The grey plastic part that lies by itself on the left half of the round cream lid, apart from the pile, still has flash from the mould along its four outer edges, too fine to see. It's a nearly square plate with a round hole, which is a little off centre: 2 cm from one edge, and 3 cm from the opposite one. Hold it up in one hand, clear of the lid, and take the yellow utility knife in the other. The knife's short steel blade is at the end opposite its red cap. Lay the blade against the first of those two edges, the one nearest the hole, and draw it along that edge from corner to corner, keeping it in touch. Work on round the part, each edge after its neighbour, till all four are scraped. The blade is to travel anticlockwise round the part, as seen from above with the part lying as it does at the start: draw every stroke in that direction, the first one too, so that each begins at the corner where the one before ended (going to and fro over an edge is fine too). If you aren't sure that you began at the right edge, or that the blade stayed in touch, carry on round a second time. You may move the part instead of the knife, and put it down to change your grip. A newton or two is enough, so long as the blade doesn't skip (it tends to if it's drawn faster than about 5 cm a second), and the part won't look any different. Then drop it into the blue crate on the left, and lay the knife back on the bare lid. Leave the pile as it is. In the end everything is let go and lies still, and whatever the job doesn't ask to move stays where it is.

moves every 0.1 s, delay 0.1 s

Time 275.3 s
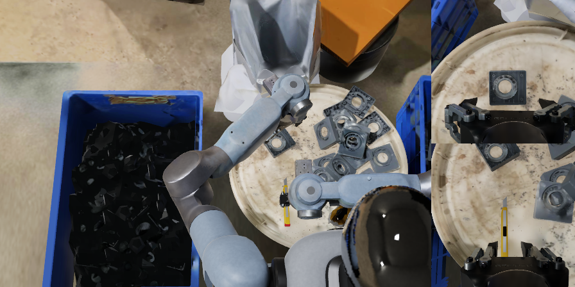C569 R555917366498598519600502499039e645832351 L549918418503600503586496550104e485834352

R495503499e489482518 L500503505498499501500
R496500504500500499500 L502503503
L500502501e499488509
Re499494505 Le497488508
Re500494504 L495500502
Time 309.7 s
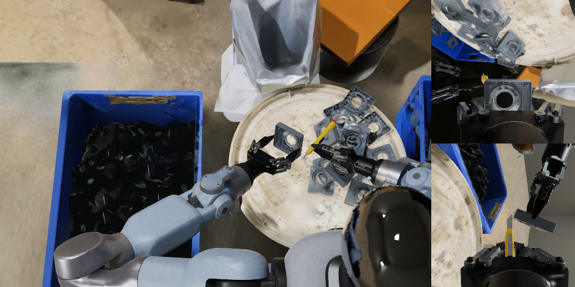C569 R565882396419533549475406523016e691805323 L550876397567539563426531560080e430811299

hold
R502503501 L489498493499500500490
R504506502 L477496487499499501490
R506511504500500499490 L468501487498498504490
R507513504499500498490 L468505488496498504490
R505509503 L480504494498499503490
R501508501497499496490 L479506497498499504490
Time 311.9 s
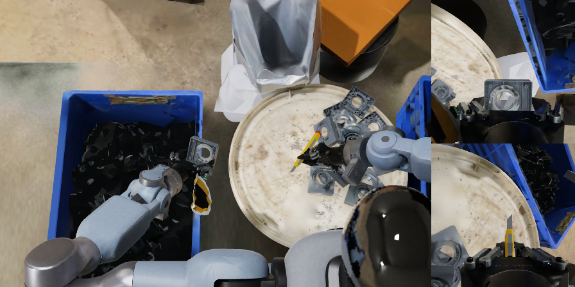C569 R558901393446582519432444548016e676804345 L489897395537571560409513540080e424786291

R493505504494499490490 L464517503496497506490
R493505503495499491490 L467517503496497506490
R494506504495499490490 L470519502496497505490
R494507502494499489490 L470522502497497505490
R494506503494499490490 L472522501497497505490
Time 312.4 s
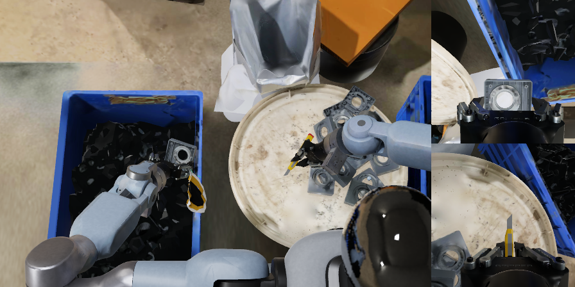C569 R555904392460591508423461551016e665804355 L474905397528578557407507536080e424788291

R496511503494499490490 L474526499497498504490e502518499
R498515503494499489490 L475530499497498504490e503522499
R498516502494499490490 L475530498497497504490
R500519504494499490490e469510509 L478530498497498503490
R502525505494499490490 L479532499498498503490
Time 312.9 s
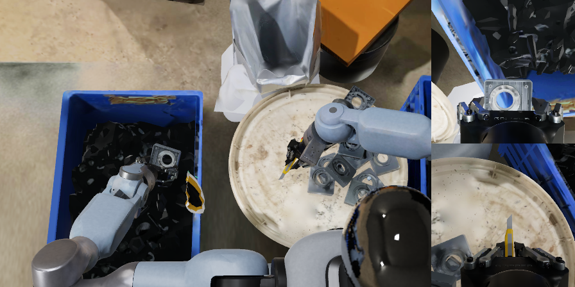C569 R552911392477597495416482552016e650805364 L463917397520581554405502532080e425796292

R500527503494499490490 L480534498498498503490
R502527503495500492490 L481534497498498503490
R502528503497500494490 L480533498498498503490
R505528502497500494490 L481531498498498502490
R503518501498500496490e487515496 L487520499
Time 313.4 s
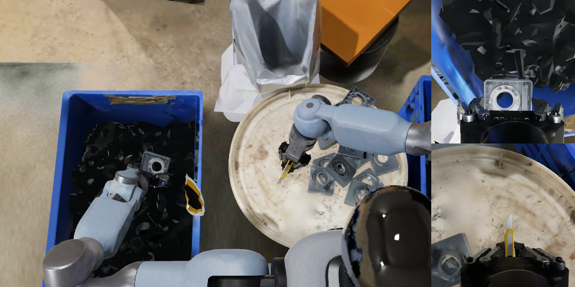C569 R552926392491599486414500550016e635812366 L453934397515584552405499530080e428807295

R503511502e495513495 L488517499498499502490
R500509501 L490516499
R500508500 L491517498
R499506500 L491514498499499501490
R500505501 L493511499
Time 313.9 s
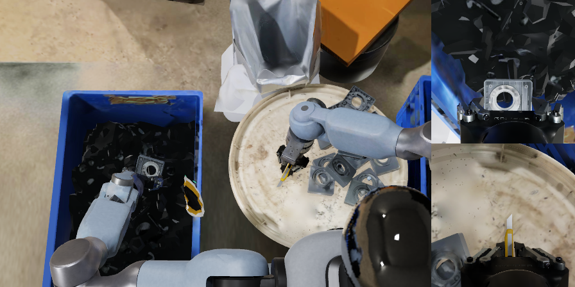C569 R553931392492599485414501551016e631816365 L449941397513585551404497529080e430812296

R501505501 L495509499
R501504501 L496509498499499501490
R501504500 L496508498
R500504500e499508496 L497508499
R501504500e499509496 L495508499
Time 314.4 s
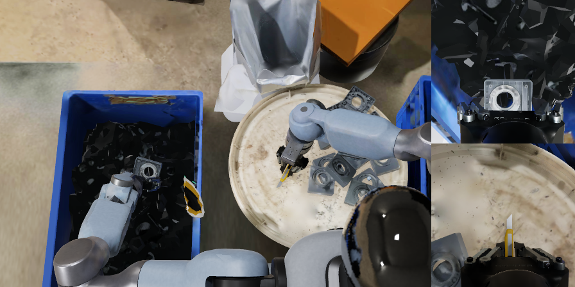C569 R553933393493599485414501551016e631817365 L447945397512585551404497528081e431815297

R500502499 L496506499499500501490
L498503499
hold
L500502498
L500502498
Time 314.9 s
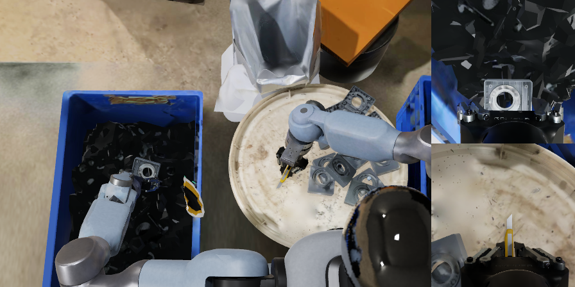C569 R553934392492599485414501551016e631819364 L446946397511586550404496528081e432816298

L500502498
L500502498
L500502498
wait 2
R500500500499500500524 L500501500500500500523
R500500500499500500524 L500501500500500500523
R499500500500500500520 L500500500500500500521
R497500499500500500506 L500500500500500500508
R497500499
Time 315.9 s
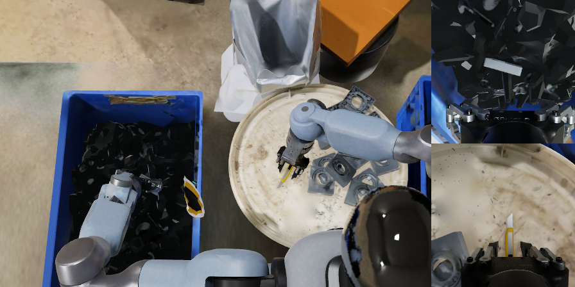C569 R553934393493599484414502551038e631819364 L446946397511586550404496528102e432816298

R498500499
hold
hold
R499492500 L499489497
R500484500 L499479494
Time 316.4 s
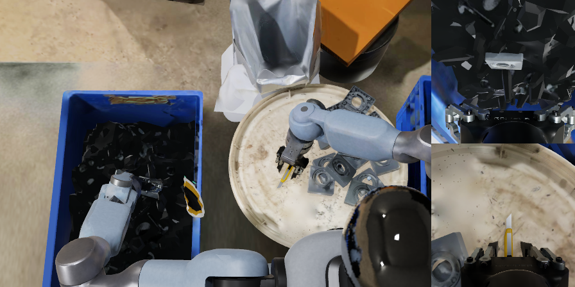C569 R553933392493598484414502551038e631818364 L446945397511586550404496528103e430813297

R500473504 L498466491
R500468505 L501460490
R499464505 L501456490
R500463504 L502456489
R500463504 L502456489
